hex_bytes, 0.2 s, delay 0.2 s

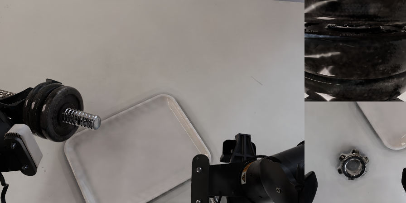R 130 575 140, -14 98 16, 9 -14 99, 99. L -208 497 275, 42 29 86, 11 92 -37, 23. Camera 647, 0 88 48, 100 0 0

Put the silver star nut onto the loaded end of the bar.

7C07FA81D8887FE812000800800800800800800FFF
